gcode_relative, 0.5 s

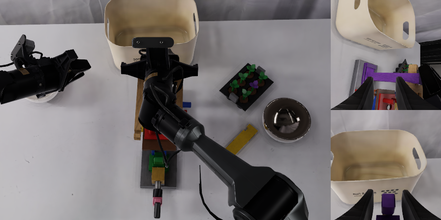R 518 -10 222, 87 -5 -48, -6 -100 0, 31. L 479 168 232, 55 -64 -54, 7 -60 79, 24. Camera -3 -4 968, 45 -1 -89, -3 -100 0

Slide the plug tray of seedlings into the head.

T1 G91 G1 X-15.3 Y-49.6 Z12.8 A2.2 B4.8 C-7.4 S37.8
T2 G91 G1 X0.0 Y0.0 Z0.0 A0.0 B0.0 C0.0 S23.5
